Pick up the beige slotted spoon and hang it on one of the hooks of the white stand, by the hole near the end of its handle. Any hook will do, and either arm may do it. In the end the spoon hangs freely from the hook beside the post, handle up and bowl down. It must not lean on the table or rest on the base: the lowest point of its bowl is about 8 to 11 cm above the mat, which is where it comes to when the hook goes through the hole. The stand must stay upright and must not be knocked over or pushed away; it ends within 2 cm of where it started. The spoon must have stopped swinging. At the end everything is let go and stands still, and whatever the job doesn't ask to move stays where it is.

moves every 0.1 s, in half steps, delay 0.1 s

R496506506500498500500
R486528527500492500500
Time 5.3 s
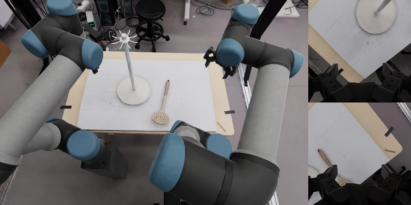C563 R572663375501600501574499432085 L429661377498600500575501434085

R470558554500484500500
R443598582500474500500
R411640602498464500500
R375676610498454502500
R393648583498462502500
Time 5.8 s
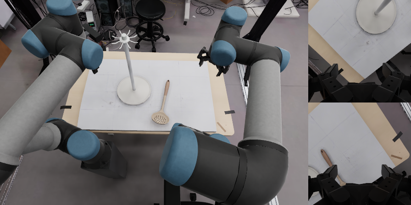C563 R565675386501600501581500442085 L429661377498600500575501434085

R367668573498458502500
R345684554498456502500
R372650537498466500500
R355666520498462500500
R348670500498462500500
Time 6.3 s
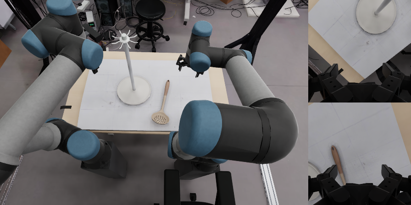C563 R545699396500600501592500460085 L429661377498600500575501434085

R345674484498460500500
R356660471498464500500
R386628467498470500500
R424588473498480500500
R455554479498488500500
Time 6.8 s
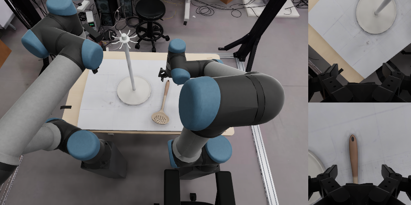C563 R525721395500600501597500477085 L429661377498600500575501434085

R477530485498494500500
R489516489
R493510492
R497508492
R498506494
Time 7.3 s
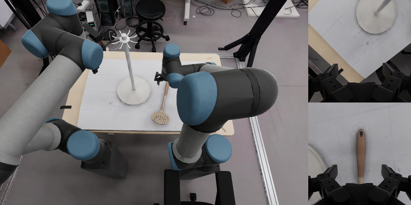C563 R522724394500600501598500480085 L429661377498600500575501434085

R500504496
hold
hold
hold
hold
R502506500500500500470
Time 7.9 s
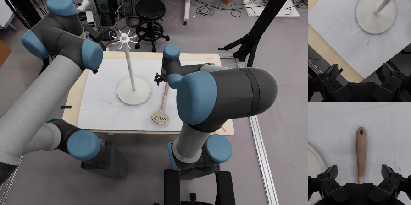C563 R522725393500600500598500480085 L429661377498600500575501434085

R502514500500500500470
R504520500500500500470
R504524502
R504524502500500500480
R504524502500500500494
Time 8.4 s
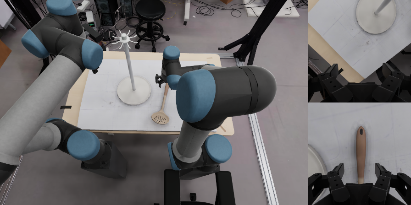C563 R522727393500600500598500480055 L429661377498600500575501434085

R504522502
R504520502
R504518502
R504516502
R504514500
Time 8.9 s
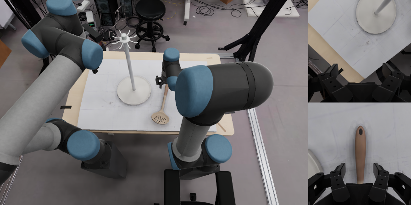C563 R522730393500600500598500480055 L429661377498600500575501434085

R502514500
R502512500
R502510502
R502510502
R502508502
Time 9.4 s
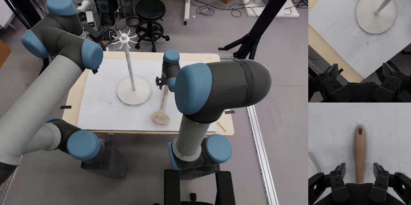C563 R523732393500600500598500480055 L429661377498600500575501434085

R502508502
R502508502
R502508502
R502508502
R502508502
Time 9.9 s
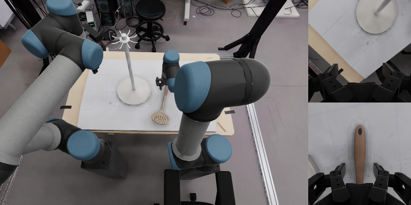C563 R523733393500600500598500480055 L429661377498600500575501434085

R500508502
R500508502
R500508502
R500506500
R502504500
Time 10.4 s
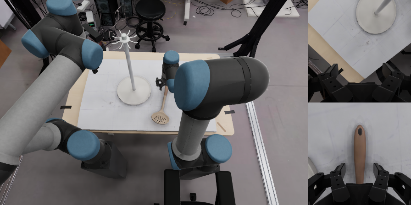C563 R523735393500600500598500480055 L429661377498600500575501434085

hold
hold
hold
R500500502500502500460
R500500502500502500460
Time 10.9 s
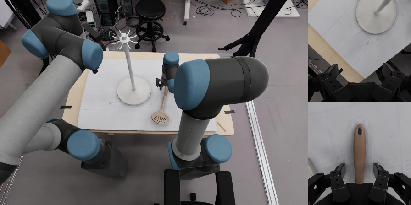C563 R523735393500600500598500480055 L429661377498600500575501434085

R500500502500502500460
hold
R500500502500500500460
R500500502500500500470
R500500502500500500479
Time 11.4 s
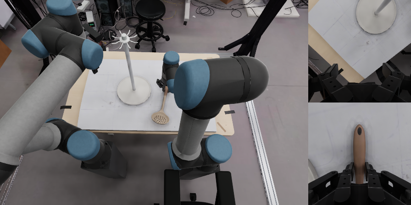C563 R523735393500600500598500479021 L429661377498600500575501434085

R500500502500500500479
R500500500500500500479
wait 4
R500488500
R500476500
R500464500
R500456500
R498452502502482500490
